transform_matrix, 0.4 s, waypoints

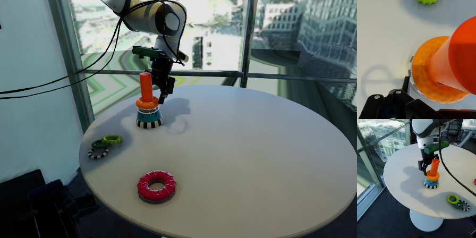R 595 224 84, -42 -5 -90, -12 99 0, 88. Camera 203 -435 410, 54 70 -47, 78 -62 -2
matrix: -0.898 -0.118 -0.424 0.595 -0.109 0.993 -0.047 0.224 0.427 0.004 -0.904 0.084; gripper: 0.088

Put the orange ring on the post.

matrix: -0.898 -0.119 -0.423 0.614 -0.108 0.993 -0.050 0.222 0.426 0.001 -0.905 0.090
